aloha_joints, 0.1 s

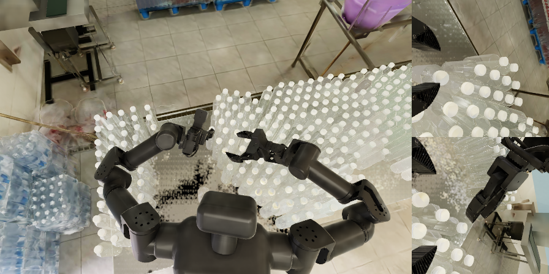R joints -58 -65 57 -129 -74 38 8, 436 -32 270, 37 79 -50, 91 -42 0, 105. L joints -58 45 -49 -118 119 49 72, 514 92 255, 67 -21 -71, -31 -95 -1, 50. Camera -15 53 1196, 46 3 -89, 9 -100 1
[-1.017, 0.786, -0.862, -2.056, 2.072, 0.856, 1.248, 0.48, -1.004, -1.135, 0.987, -2.257, -1.290, 0.659, 0.133, 1.00]

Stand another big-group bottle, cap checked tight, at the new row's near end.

[-1.022, 0.758, -0.873, -2.047, 2.072, 0.847, 1.265, 0.48, -1.004, -1.135, 0.987, -2.257, -1.290, 0.659, 0.133, 1.00]
